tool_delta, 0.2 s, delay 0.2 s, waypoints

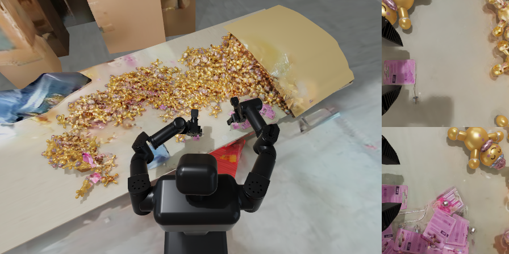R 293 1302 790, -8 97 24, 96 0 29, 56. L 12 1299 691, 3 97 25, 100 -1 -7, 58. Camera 1346, -1 87 50, 100 1 0

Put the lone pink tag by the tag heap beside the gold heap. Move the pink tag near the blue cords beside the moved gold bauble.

R502515500499499502499 L508505503501500500499
